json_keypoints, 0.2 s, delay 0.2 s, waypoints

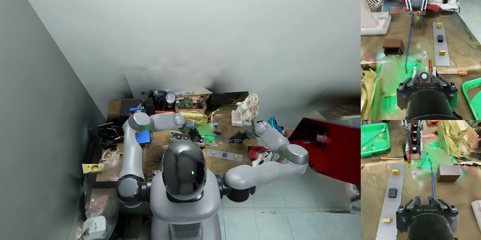R 433 -360 43, 15 55 -82, 97 -26 0, 20. L 452 -152 47, -12 -57 -81, -98 22 -1, 26. Camera -193 9 1502, 49 -1 -87, -6 -100 -2
{"right": {"points": [415.1, -425.4, 141.3, 413.4, -354.4, 42.5, 452.5, -365.0, 42.5]}, "left": {"points": [467.1, -84.2, 145.1, 430.2, -147.5, 47.4, 474.6, -157.4, 47.6]}}

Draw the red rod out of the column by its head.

{"right": {"points": [409.9, -366.7, 150.3, 406.7, -294.0, 52.6, 446.8, -304.4, 52.4]}, "left": {"points": [467.2, -84.1, 145.7, 443.0, -149.7, 47.6, 462.5, -154.0, 47.7]}}
